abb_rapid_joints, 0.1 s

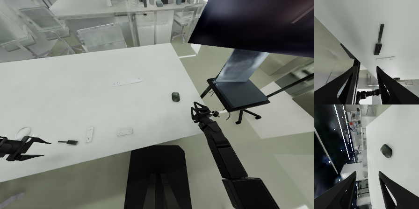R joints 17 15 3 -99 -104 0 12, 480 -216 164, 94 29 -16, -17 -1 -99, 54. L joints -21 -66 -1 57 113 41 -71, 237 626 109, -5 -42 -91, 100 -9 -1, 54. Torso joints 20. Base. Camera 218 22 650, 49 -1 -87, 0 -100 1
T_ROB_R: MoveAbsJ [17.3,15.0,2.8,-99.0,-104.1,-0.5,12.0], vmax, fine, tool0;
T_ROB_R: g_MoveTo 53.8;
T_ROB_L: MoveAbsJ [-20.9,-65.7,-1.2,57.4,113.5,41.3,-71.5], vmax, fine, tool0;
T_ROB_L: g_MoveTo 54.1;
Set_torso [20.0];
Set_base [0.0,0.0,0.0];

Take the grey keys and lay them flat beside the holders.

Stop;
